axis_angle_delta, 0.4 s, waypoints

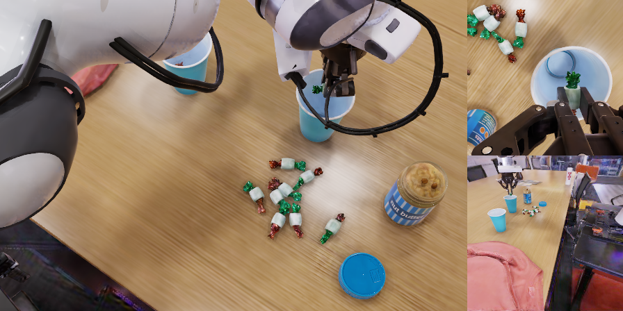R 751 -87 151, 0 1 -100, 66 75 1, 18. Camera 299 -316 921, 30 30 -91, 70 -72 0

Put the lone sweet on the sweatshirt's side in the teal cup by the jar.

position: 0.1 0.3 -2.1; rotation: -0.38 0.21 -0.90 0.9; gripper: 0.0
